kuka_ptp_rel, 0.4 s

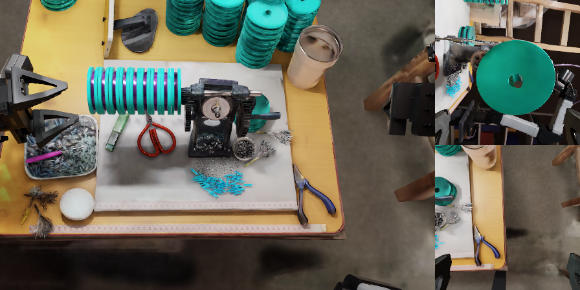R joints -14 74 89 -80 -5 -10, 267 -362 296, 44 -1 -90, -4 -100 0, 90. L joints 3 107 33 70 81 -92, 331 165 164, 21 -98 -1, 11 1 99, 90. Camera -4 -5 838, 37 -11 -92, -3 -99 11

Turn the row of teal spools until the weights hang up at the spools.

L: PTP_REL {A1 0.01, A2 -0.03, A3 0.05, A4 0.24, A5 0.01, A6 -0.14}
